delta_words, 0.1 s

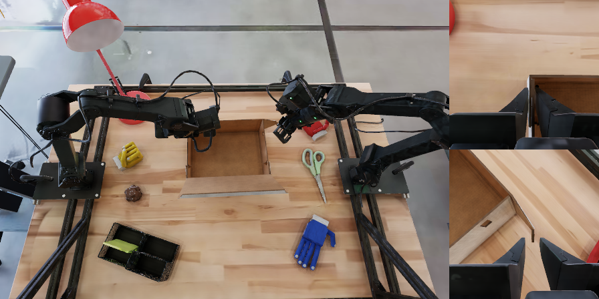R 201 744 424, -35 89 28, 63 1 78, 16. L -116 761 410, -4 89 45, 100 2 5, 5. Camera 834, 1 92 40, 100 -1 0

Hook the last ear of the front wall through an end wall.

R left 2 down 12 away 3 ccw 1 close 1 L right 0 close 5
